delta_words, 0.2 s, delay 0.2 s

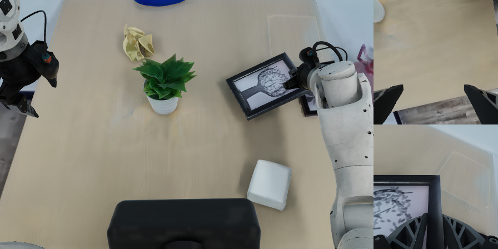R 320 747 644, -11 64 76, 91 -24 33, 18. L -320 556 415, 1 100 1, -27 1 -96, 79. Camera 847, -1 85 53, 100 1 0

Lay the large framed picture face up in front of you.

R left 229 down 32 near 117 tipnear 5 ccw 42 tipleft 5 close 18 L right 0 tipaway 0 open 1
